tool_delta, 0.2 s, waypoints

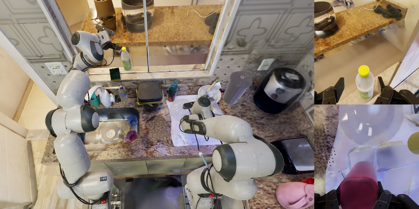R 230 1119 561, -4 99 13, 97 0 23, 60. L -285 785 988, 38 66 65, 86 1 -52, 62. Camera 1456, -1 84 54, 100 1 0

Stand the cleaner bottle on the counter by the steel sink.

R494508509499498503460 L496502512497497500499
